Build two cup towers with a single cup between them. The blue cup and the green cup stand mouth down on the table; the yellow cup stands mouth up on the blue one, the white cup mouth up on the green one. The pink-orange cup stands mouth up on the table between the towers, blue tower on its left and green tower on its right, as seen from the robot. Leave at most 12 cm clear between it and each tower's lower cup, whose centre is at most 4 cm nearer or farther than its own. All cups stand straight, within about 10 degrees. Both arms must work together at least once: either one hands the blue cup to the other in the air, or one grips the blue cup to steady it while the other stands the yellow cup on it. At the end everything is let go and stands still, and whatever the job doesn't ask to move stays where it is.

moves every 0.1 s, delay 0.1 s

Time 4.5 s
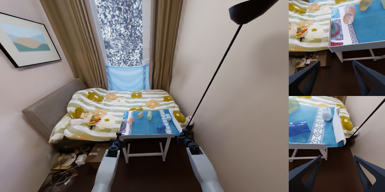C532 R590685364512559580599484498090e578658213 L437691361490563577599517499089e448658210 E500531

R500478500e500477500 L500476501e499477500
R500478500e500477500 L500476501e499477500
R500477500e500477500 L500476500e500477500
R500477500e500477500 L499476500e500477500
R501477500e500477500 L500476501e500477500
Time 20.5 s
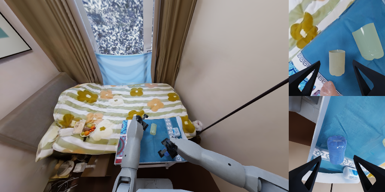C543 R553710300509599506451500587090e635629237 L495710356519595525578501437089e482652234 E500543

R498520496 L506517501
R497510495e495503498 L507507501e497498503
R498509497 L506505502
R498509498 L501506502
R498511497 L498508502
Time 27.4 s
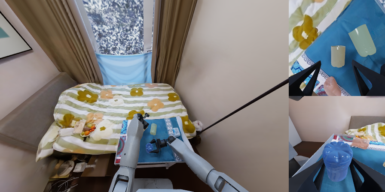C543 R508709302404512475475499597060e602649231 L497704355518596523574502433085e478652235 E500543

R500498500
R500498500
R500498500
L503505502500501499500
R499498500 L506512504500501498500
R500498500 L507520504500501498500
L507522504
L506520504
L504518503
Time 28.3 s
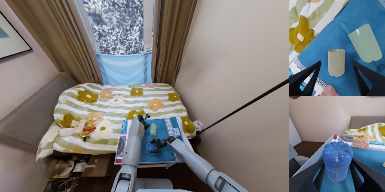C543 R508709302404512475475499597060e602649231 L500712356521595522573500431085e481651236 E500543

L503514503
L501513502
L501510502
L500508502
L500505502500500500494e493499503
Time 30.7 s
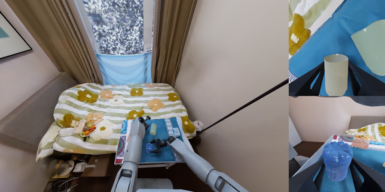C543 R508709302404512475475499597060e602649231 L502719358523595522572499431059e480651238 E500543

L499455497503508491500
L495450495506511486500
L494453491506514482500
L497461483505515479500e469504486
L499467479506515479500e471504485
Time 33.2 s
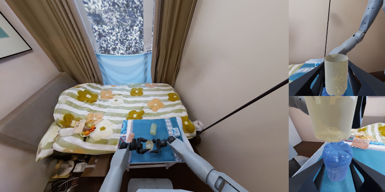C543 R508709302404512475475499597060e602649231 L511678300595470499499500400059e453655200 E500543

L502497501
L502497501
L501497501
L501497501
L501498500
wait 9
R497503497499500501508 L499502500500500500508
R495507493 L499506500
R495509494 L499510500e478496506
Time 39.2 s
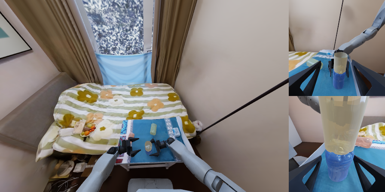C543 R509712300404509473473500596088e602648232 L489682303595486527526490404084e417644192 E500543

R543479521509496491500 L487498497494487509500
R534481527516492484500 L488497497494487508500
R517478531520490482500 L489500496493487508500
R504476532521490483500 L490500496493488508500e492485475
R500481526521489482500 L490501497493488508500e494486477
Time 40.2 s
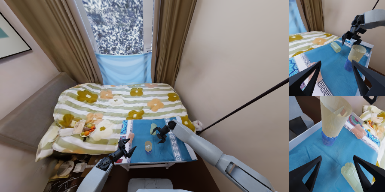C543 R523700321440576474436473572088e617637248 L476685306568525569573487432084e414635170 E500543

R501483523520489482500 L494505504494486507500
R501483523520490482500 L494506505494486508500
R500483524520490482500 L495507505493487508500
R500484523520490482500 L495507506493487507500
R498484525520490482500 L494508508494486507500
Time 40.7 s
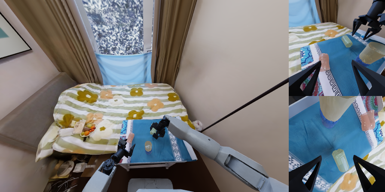C543 R524695331473596497415478549088e616633258 L470689310544543579589494454084e422637165 E500543

R497484526520489483500 L494509509494486507500
R496494527520489483500 L491514512495489506500
R498502527520490482500 L487516517497492504500
R498512519517491485500 L485517519499496502500
R499517514514493487500 L484517517
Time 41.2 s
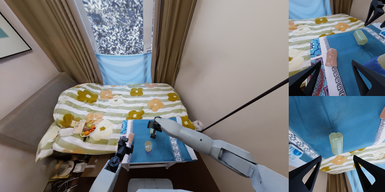C543 R523695343502596529403494525088e612630266 L465698315525553581596500471084e430641167 E500543

R501515509509496492500 L489511512
R502511505505498495500 L494506508
R501503504503499498500 L498501504
R501498504 L500498502
R500496503 L501497501
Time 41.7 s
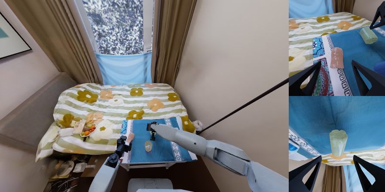C543 R524702344509592537402501520088e609631267 L461702319524553582596501471084e430643171 E500543

R501496503 L501498500
R501496503
R501497503
R500497502
R500497501
R500498501
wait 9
R501506501 L501505503
R501514502 L503513506
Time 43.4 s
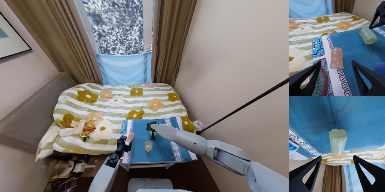C543 R524702345508592538402500520088e609631267 L461702319525552582596500471084e430644173 E500543

R501521503501501500500 L504520510
R500526501 L506523511
R499526500 L506522511
R500525498 L504519510499501500500
R500520498 L503515508
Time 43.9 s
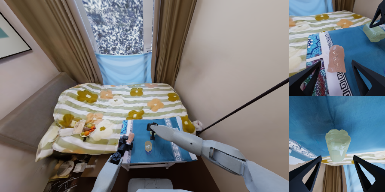C543 R524711349508591540402500521088e606632267 L463713323525553581596500471084e432646178 E500543

R500516498 L502512507
R499513498 L503510505
R499512497 L504509504
R499509497500500500494 L503506503500500500494
R499507496499500500494 L502504503500500500494
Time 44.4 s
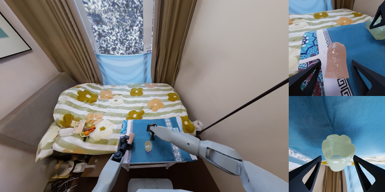C543 R525718350509591540402500522085e603634267 L464720326525553581595499470082e434648182 E500543

R499505496499500500489 L502501502501500500489
R499503496499500500489 L502499500500500501489
R499501495499500500489 L503499499500500501489
R499501495499500500489 L502499499500500500489
R499501496499500500489 L502499499500500500489
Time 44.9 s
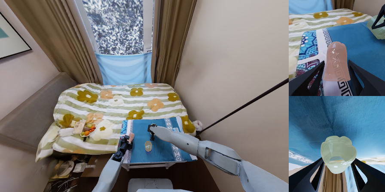C543 R525719350509591540402500522063e602634267 L464720326526553581595500470060e435649183 E500543

R499501496499500500489 L501499500500500500489
R499501496500499500489 L501499500500500500489
R500501496500500500494 L501498500500500500494
R500501496499500500494 L501498500500500500494
R500501497499500500494 L500499500500500500494
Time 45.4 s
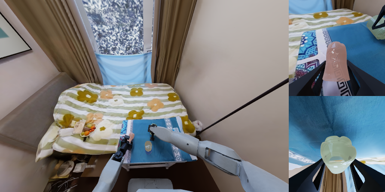C543 R524719350509591541402500522062e602634266 L464720326526553581595500470056e435649183 E500543

R500500498499500500505 L500499500500500500505
R500500498
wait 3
R500497498 L500493499
R500493498 L500487498
R500482498498501501500 L502468495501504504500
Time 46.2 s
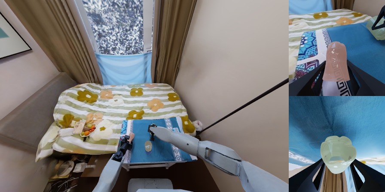C543 R524719349509592539402500522062e603634266 L465718326526552581595499470056e433648182 E500543

R500471499498502502500 L503454491501508509500
R510468499495506505500 L509447490502513514500
R519469498492510507500 L515448491503516517500
R527477497491512507500 L520453491503518518500
R527484493490511508500 L520456492503518519500
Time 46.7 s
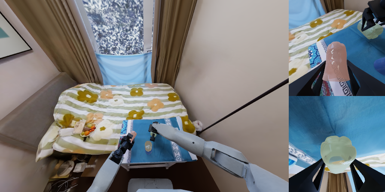C543 R528709343503597524406494534062e609633264 L473696321531557576584522450056e419642181 E500543

R525491488488511508500 L518458494504519519500
R524492488488511508500 L518458497504519519500
R522492491489511508500 L517461497504519520500
R522490494490511508500 L518462498504519520500
R523491495490512508500 L518464499504520520500
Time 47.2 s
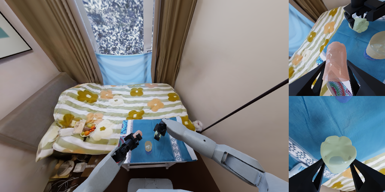C543 R537708334488599500416490553062e618632258 L485679316535565567549548427056e401635193 E500543

R522492493489512509500 L518464500505520521500
R522493493489512509500 L519465501506520521500
R522493493490511509500 L522464499506521522500
R523494493490512509500 L527466497506523524500e489487560
R524495492490512509500 L531466496506525527500e497490565
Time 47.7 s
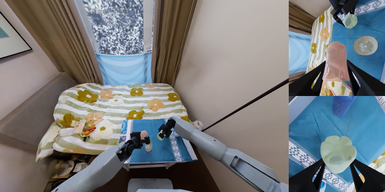C543 R544705328467593484431488571062e625631251 L495668313535572560511560421056e392630213 E500543

R524496492490512509500 L537470495507527529500e506494570
R523496492490512509500 L542474493507529531500e515497574
R523496492491512509500 L547482492507530533500e524501575
R524495491491512509500 L552488492508532534500e534505577
R524495490492513510500 L554498491509534535500e541507575
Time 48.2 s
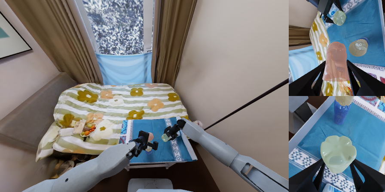C543 R551704322447581476447491584062e630631243 L506664310531578554475561425056e394629230 E500543

R524496490492513510500 L554506492509535537500e547507574
R525496488493513510500 L553516493509535537500e551507570
R525496488493513510500 L551521495509534536500e554506565
R526495486494513510500 L548527496509532534500e555506557
R526495485495513510500 L545531497509530531500e553505549
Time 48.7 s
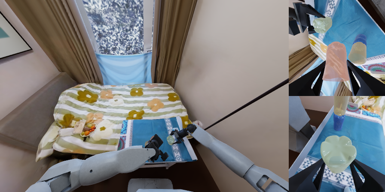C543 R561702314424562481472495596062e638628229 L525672303517585549421542455056e410633251 E500543

R526494480495513510500 L540535498507526526500e549504538
R525493477495513510500 L533537500505522522500e543504527
R516494472496512510500 L523541502504518518500
R509496469498511509500e510491462 L516546501503515516500
R503509478499507506500 L509546500502511513500
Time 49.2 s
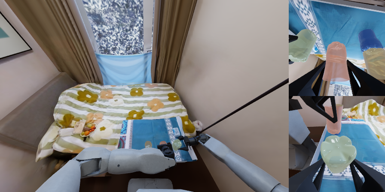C543 R570700303410544496495500600062e644626215 L539695301503585553401508493056e429637263 E500543

R499521489499505504500 L506541502502508509500e517511488
R498519500 L503527502501504504500e510512482
R498509507 L500519497
R500500509 L499511494
R502495510 L499502499
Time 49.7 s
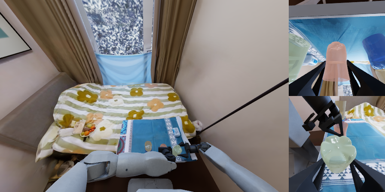C543 R569708297408539499500502600062e642628209 L541708301500584554400500501056e435640260 E500543

R503494510 L500498502
R503495509 L501498502
R503495509 L501498501
R503495509 L500497501
R502495507 L500498501
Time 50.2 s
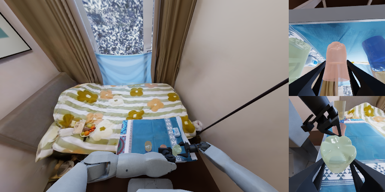C543 R569708299408540499500501600062e642628210 L541709301500584554400500501056e435640259 E500543

R501497503 L499498501
R500498500
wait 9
R502504501500500499508 L499504501500500500508
R504508501 L498507501
R503506502 L499506500
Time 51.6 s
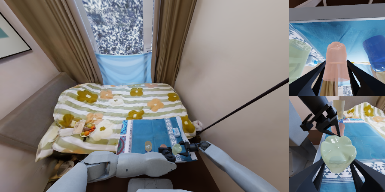C543 R571709300409542500500500600062e641628210 L541710302501584554400500500056e435641259 E500543

R500505502 L500505498e502505488
R498505501 L500505498499500500500e502506486
R499506500 L500508494
R499504499 L501507493
R498504499 L501505497
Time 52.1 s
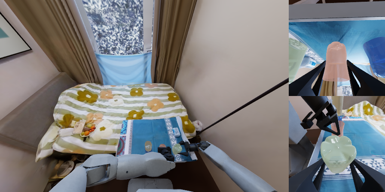C543 R572712301409542500501500600062e640630211 L540712302500584554400500499056e435642256 E500543

R498504499 L502504498
R498503500500499500528 L502503498500500500529e503503492
R498501499500499500528 L503501496499501500529e503503491
R498499500500500500516 L503501494499501500517
R498499500 L503500495
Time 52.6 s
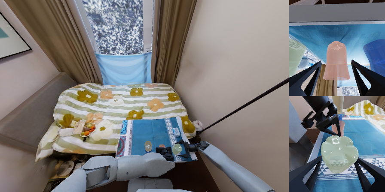C543 R572713301409542500500500600088e639630212 L539714302499585553400500499083e436643254 E500543

R498499499 L503499498
L503498498
L502498498
hold
hold
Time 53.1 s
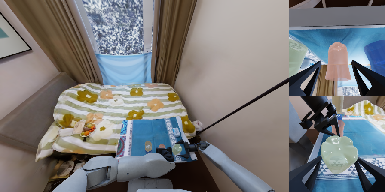C543 R571714301409542500500500600088e640629211 L540714302500585553400500500083e436644253 E500543

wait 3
R504496500 L500498499
R508494500 L500497497
R525485501 L500493493
R541476501 L499490489
R548474503496510497495 L500486484
R545476504492521494495 L497485482
R532481498489524493495 L497483479
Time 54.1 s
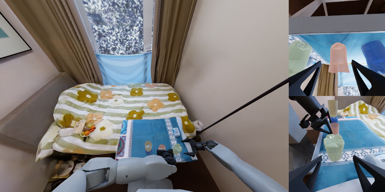C543 R588703306411544513516503599083e648621208 L541709296500585553400500501083e435644252 E500543

R523485493487523492495 L497481477e493502486
R516485497487523492495 L490481479e487501483
R512483502488522492495 L483484479
R508482509488522492500 L473489484
R503483512488522492500e503492488 L468491490
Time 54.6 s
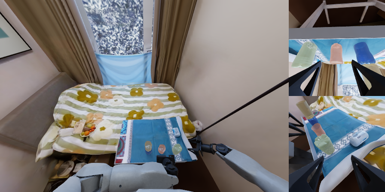C543 R596697307431562537559518579075e657610197 L536701285502585553400501501083e428644246 E500543

R496484514488522492500e495504490 L470492493
R491486515488523492500 L473493494
R486490514487521492500 L482495495e484495487
R485490519487521492500 L489497496e490498488
R485488527488520492500 L495499497
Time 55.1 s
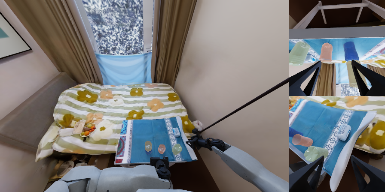C543 R596694314460581542586518547075e653613196 L526699283500585553400500500083e419642243 E500543

R483486532489519493500 L498499497
R485490532489517493500e480523541 L499497501
R483493532491513494500 L498498501
R488501536488512491500e506493572 L498498501
R494508545484514487500e497494586 L498498501
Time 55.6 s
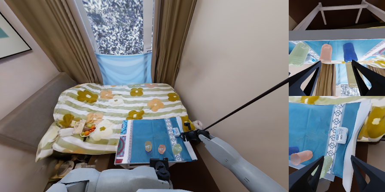C543 R588693324480592534597514519075e642627208 L525699282500585553400500500083e418642241 E500543

R491514553484513486500e489496595 L499498501
R486520557483512486500e481496604 L500498501
R486521553484510487500e481494596 L500498501e500500494
R488519550486508488500e481492589 Le500501493
R491512544489507490500e484491575
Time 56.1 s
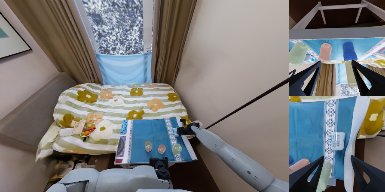C543 R586698333490596525599508510075e641627225 L525698283499585553400500500083e418642241 E500543

R495507537492505491500e487490561 L500500496
R498501531495504493500e491491546
R500497523497503496500e494492532 L500498501
R500493516e497495517
R501493509
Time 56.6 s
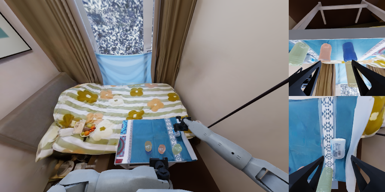C543 R584701343498598518600501506075e638626241 L525699282499585553400500500083e418642240 E500543

R501498501
hold
hold
R501499500
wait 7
R501506501
R501514502
R501521502e501493512
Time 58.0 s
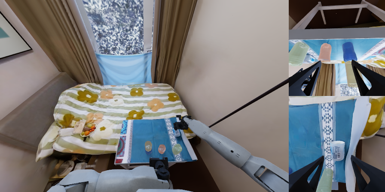C543 R586704344499598518600501504075e637626243 L525699282500585553400500500083e418642240 E500543

R498524502e501491516
R502517507500500499500
R508510514
R502509511e500491515
R496511504e501490515
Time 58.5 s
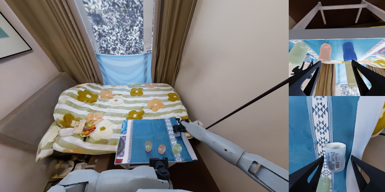C543 R586716343500599516600500504075e636625246 L525699282500585553400500500083e418642240 E500543

R499507505
R504501511
R503502507501500499494
R499501504501499500494e503489512
R496499503501499500489e504489511
